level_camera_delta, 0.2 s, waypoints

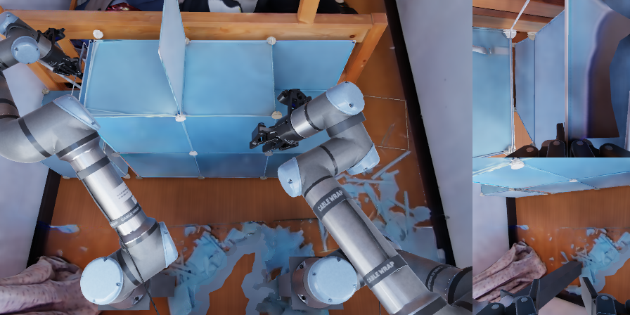R 63 863 388, -57 82 0, 82 57 0, 44. L -620 1102 805, 39 92 1, 92 -39 2, 4. Camera 1794, 0 93 38, 100 0 0

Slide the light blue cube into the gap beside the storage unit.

R500500501500500499499 L500500500500500500512
